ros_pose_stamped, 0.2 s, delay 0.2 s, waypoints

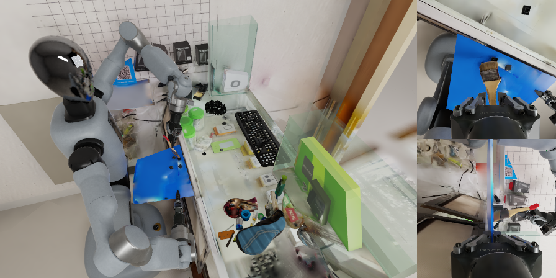R 298 -207 -6, 15 99 0, 0 0 100, 4. L 316 2 108, -30 -32 -90, 46 -87 15, 23. Camera 255 -861 983, 20 68 -70, 96 -28 0
right_pose: {position: {x: 0.2978, y: -0.2074, z: -0.0057}, orientation: {x: 0.055, y: 0.706, z: 0.704, w: 0.055}}
right_gripper: {position: 0.0042}
left_pose: {position: {x: 0.3158, y: 0.0022, z: 0.1080}, orientation: {x: 0.950, y: 0.219, z: -0.188, w: 0.123}}
left_gripper: {position: 0.0233}

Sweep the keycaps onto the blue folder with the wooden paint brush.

right_pose: {position: {x: 0.2971, y: -0.2073, z: -0.0046}, orientation: {x: 0.052, y: 0.707, z: 0.704, w: 0.052}}
right_gripper: {position: 0.0000}
left_pose: {position: {x: 0.3954, y: -0.0109, z: 0.1280}, orientation: {x: 0.972, y: 0.174, z: -0.121, w: 0.100}}
left_gripper: {position: 0.0000}
